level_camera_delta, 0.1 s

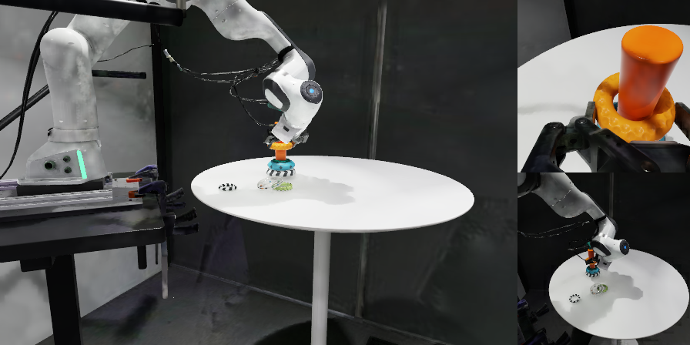R 79 232 1410, -20 56 80, 97 2 23, 85. Camera 345, 0 23 97, 100 0 0

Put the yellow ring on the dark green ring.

R506521500499499497460
